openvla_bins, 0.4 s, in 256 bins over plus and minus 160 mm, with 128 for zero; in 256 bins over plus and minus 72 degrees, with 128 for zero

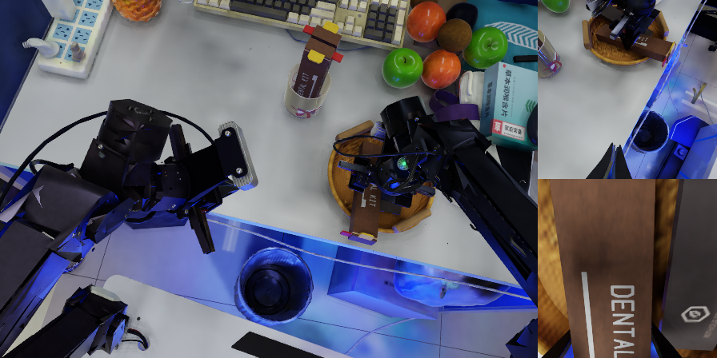R 181 19 770, -20 25 95, 95 30 12, 44. L -49 12 577, 64 2 76, 30 91 -28, 0. Camera 755, 8 -31 -95

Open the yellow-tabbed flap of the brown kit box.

136 117 94 128 129 128 82 155 120 135 151 137 152 0
